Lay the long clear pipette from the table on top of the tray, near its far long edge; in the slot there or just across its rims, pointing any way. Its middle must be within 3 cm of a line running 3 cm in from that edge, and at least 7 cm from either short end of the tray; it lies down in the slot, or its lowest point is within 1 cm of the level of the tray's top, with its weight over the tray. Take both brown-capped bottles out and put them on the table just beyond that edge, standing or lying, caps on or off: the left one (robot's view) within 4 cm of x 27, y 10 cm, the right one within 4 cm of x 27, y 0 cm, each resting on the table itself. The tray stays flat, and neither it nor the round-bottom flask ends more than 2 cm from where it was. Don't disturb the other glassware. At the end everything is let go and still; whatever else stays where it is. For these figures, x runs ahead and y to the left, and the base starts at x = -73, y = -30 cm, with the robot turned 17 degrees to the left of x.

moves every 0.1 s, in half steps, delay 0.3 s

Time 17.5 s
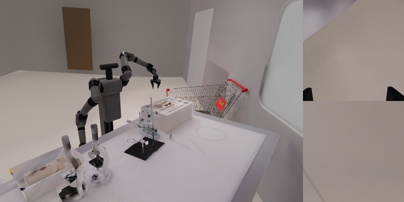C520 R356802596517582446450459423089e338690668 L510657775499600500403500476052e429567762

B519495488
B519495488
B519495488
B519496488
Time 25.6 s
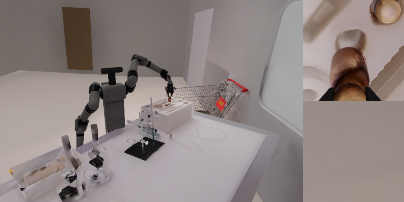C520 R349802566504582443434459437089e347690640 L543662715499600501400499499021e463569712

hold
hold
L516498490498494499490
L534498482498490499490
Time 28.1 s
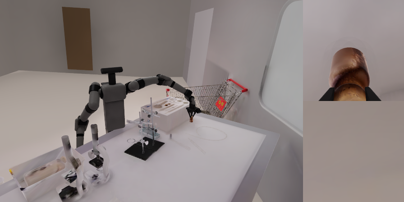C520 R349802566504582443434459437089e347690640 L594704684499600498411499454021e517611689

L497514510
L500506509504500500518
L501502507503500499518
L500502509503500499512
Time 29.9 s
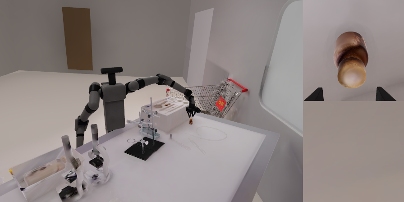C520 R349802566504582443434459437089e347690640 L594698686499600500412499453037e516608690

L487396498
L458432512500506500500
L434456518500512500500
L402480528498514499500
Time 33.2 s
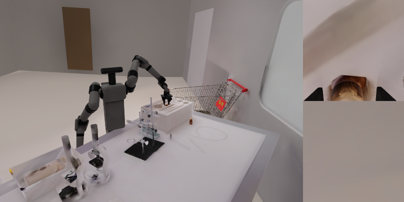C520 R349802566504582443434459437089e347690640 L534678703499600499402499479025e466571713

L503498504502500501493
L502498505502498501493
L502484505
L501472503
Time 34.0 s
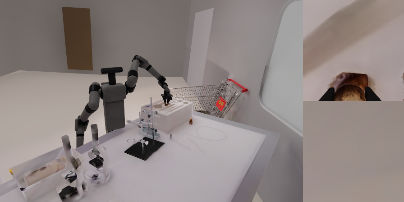C520 R349802566504582443434459437089e347690640 L534674704499600499402498479021e464570712

L501454503e470502514
L503466499e477506519
L502482492
L502490492
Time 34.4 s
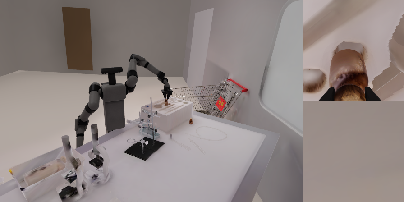C520 R349802566504582443434459437089e347690640 L534663705499600501403499478021e458568712

L503492495
L503492495
L503492495
L500494496
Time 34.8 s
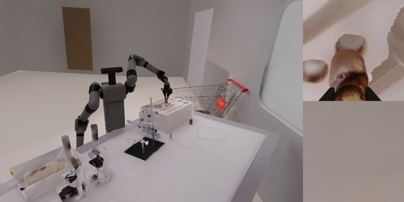C520 R349802566504582443434459437089e347690640 L534662705499600500402499478021e456569714

L499496497
L501496498
L502496501
hold
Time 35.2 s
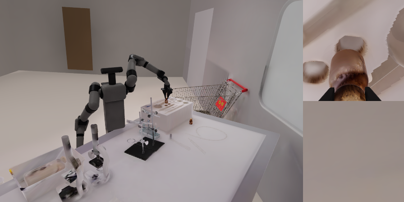C520 R349802566504582443434459437089e347690640 L534661704499600500402499479021e457569714

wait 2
L514498489500498500490
L528498476500494500490
L555500450500490500490
L574504435500484500504
L590508418499484502500
L592512413499482502490
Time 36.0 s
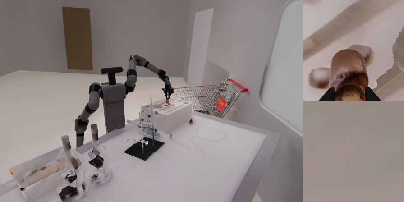C520 R349802566504582443434459437089e348690640 L540660700500600500403500474021e464570713

L595514412499480502490
L591518412500480504504
L580522424500482504500
L567526431500484504490
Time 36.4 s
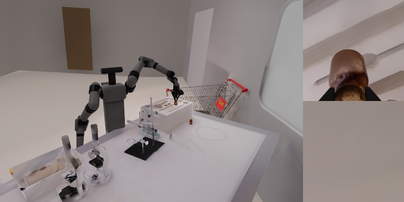C520 R349802566504582443434459437089e348690640 L560659683501600499408501461021e484575707

L545548456502488505490
L532566469500494504504
L511600492
L500622500502498501490
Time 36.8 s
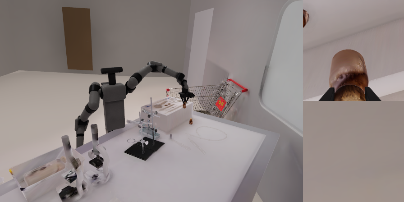C520 R349802566504582443434459437089e347690640 L576662668501600498413500451021e502585699

L492634503
L495632502501500503504
L496610503
L493594505503498504490
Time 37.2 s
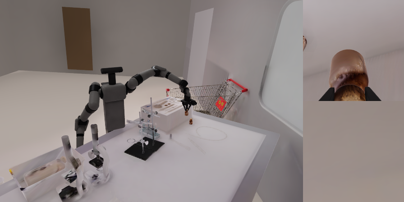C520 R349802566504582443434459437089e347690640 L578683666501600499413501450021e509594695

L495568506
L495550506501500503504
L495536506
L497530510502498501490
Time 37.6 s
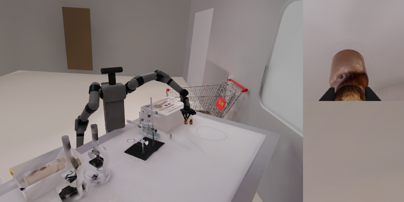C520 R349802566504582443434459437089e347690640 L578701665500600499413500450021e514602691

L497520510
L494514508500498500504
L495508509500498500519
L494508508501498503518
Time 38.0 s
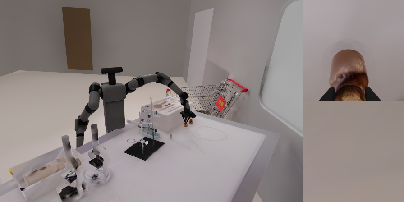C520 R349802566504582443434459437089e347690640 L578706666500600499413500451021e515605690

L496504507502500501512
L497504510
L496504507
L497504505
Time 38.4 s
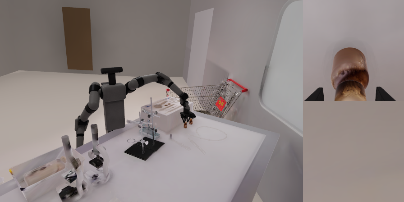C520 R349802566504582443434459437089e347690640 L578706665500600498413499450037e515606690

hold
hold
hold
L499480502
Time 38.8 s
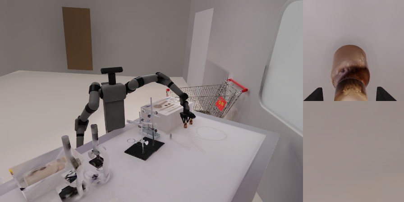C520 R349802566504582443434459437089e347690640 L578707666500600499413499450038e515606690

L499460502
L500430496
L503408486
L508424471495502497500
L514442451489502495500
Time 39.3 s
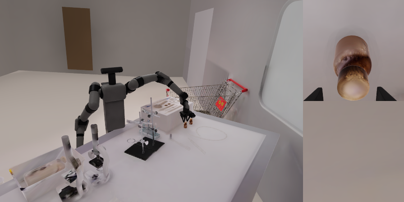C520 R349802566504582443434459437089e347690640 L577702668499600501414499450038e514603691

L508476419481504493500
L507498389476508490500
L512510362472510488500
L513512352471510487500
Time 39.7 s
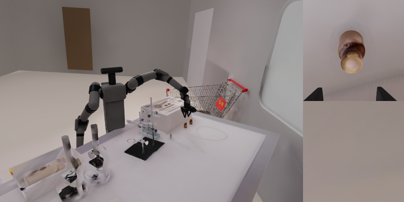C520 R349802566504582443434459437089e347690640 L579692662502600496414500449038e513600692

L516510351469508486500
L517510358469506486500
L519510359471506487500
L514512359471508487500
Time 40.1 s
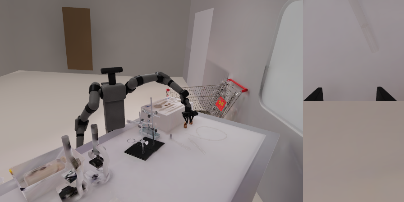C520 R349802566504582443434459437089e347690640 L581696635510597477411499455038e516607687

L511520361471508487500
L510524366472508488500
L510532384480506492500
L507540398487504495500
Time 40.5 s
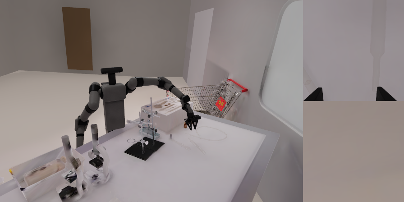C520 R349802566504582443434459437089e347690640 L585698607519588456408499460038e519618679

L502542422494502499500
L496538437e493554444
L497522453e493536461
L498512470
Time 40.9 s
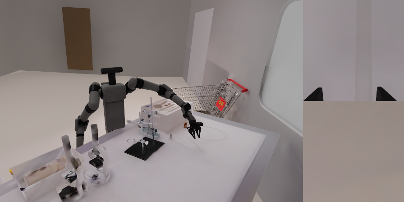C520 R349802566504582443434459437089e347690640 L588707588522582448408501462038e520630668

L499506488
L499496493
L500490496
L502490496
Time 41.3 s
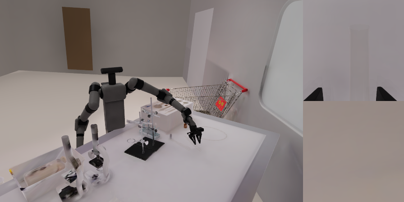C520 R349802566504582443434459437089e347690640 L588712582522582447407500462038e519637662

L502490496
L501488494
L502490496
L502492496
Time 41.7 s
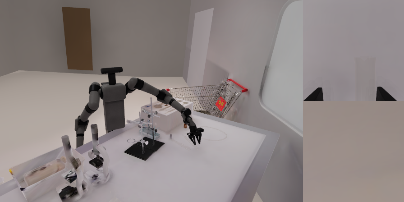C520 R349802566504582443434459437089e347690640 L588712582521582447407500462038e519637661

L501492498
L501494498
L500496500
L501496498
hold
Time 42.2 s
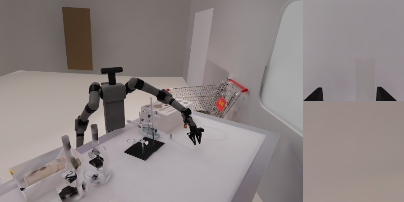C520 R349802566504582443434459437089e347690640 L588712582521582447407500462038e519637661

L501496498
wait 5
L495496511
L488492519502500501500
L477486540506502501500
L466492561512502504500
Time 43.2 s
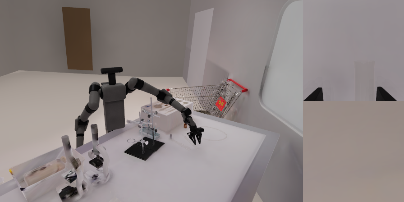C520 R349802566504582443434459437089e347690640 L587710581521582446407499463038e520636663

L464504569512500504500
L470510568510500503500
L477524549508500502500
L486530531
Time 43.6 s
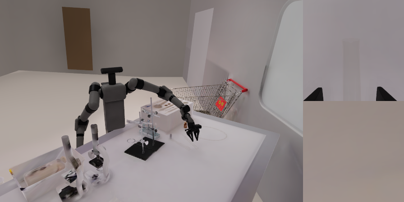C520 R349802566504582443434459437089e347690640 L582706589519584449407499464038e521631670

L488522514
L486514506
L493508505
L494506504
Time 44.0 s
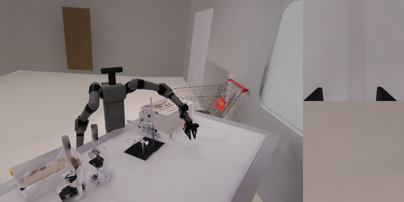C520 R349802566504582443434459437089e347690640 L580709595519585451407500464038e521628676

L492508503
L494508504
L494506504
L497502501
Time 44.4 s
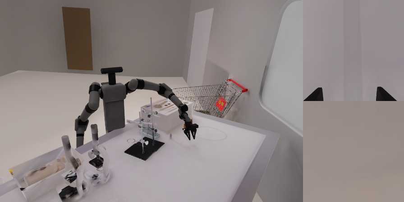C520 R349802566504582443434459437089e347690640 L579709595519585451407500464038e521628676

hold
hold
hold
L500510500
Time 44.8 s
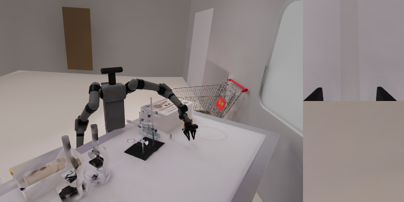C520 R349802566504582443434459437089e347690640 L579710596519586452407500464038e521629676

L500522500
L499528502
L501528503
L504520502
L504518500
L504510500500500500472
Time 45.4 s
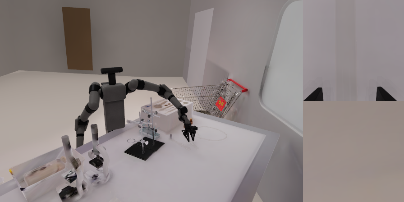C520 R349802566504582443434459437089e347690640 L578715596518585451407499464038e521631675

L502504501500500500472
L503498499500500500486
L503496499500500500494
L500498500500500500494
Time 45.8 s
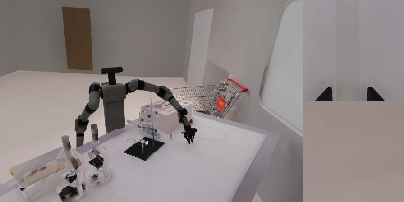C520 R349802566504582443434459437089e347690640 L578718596519586452407500463017e520633674

L502498501500500500494
L502478501500500500504
L500460500
L501436498500500500490
L505416494
L507426495496500498504
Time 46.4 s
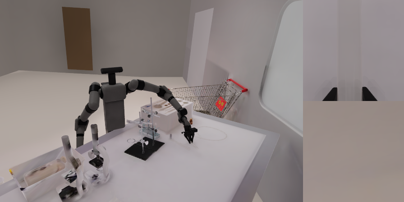C520 R349802566504582443434459437089e347690640 L578717597518586453407499463017e520631675

L504448500
L499476502
L496488498
L496492498
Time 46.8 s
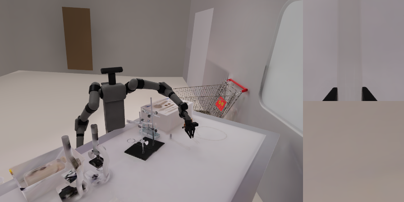C520 R349802566504582443434459437089e347690640 L579705596518585451407499463016e521625677

L496492498
L496492498
L499494497
L500494500
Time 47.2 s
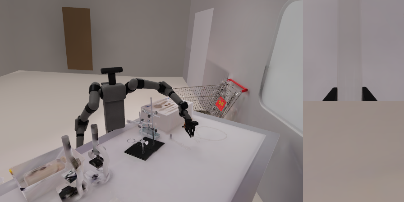C520 R349802566504582443434459437089e347690640 L579704596518585451407499464017e521624678

hold
hold
hold
hold
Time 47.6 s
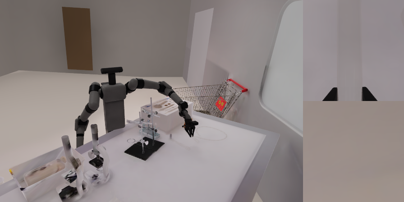C520 R349802566504582443434459437089e347690640 L579703596518585451407499464017e520622679

L498482508500504500500
L496464516500510500500
L495430531500518500500
L494404542499524497490
L497386559500530496490
L496382570500534496504
L491398588502536496500
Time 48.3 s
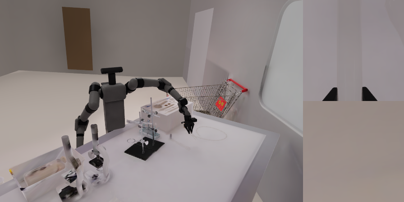C520 R349802566504582443434459437089e347690640 L576695600512586450404497473017e519615683

L484412597502536496500
L480440604503534499500
L481456603501534498490
L481476603501532498490
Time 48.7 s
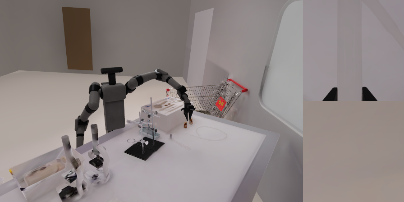C520 R349802566504582443434459437089e347690640 L572673617498585448400499501017e510596693

L482488601503530499504
L486496603504528497500
L483498599502526496500
L480502600501526498500
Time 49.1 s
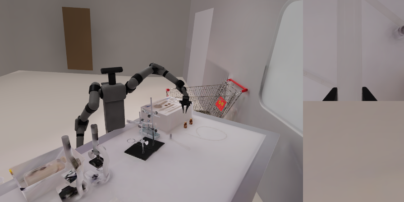C520 R349802566504582443434459437089e347690640 L566668636485585449403498525017e502586699

L481502598503528499490
L483502599503528499490
L479504597503526499504
L481508594504524500500
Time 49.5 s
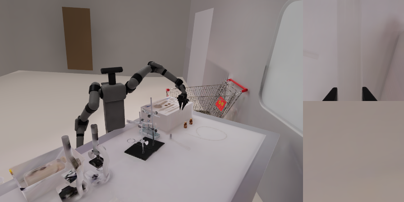C520 R349802566504582443434459437089e347690640 L562668656477585453410500544017e498584701

L480508587504526502500
L484508571502522501500
L484510557502516501500
L490506537502512501500
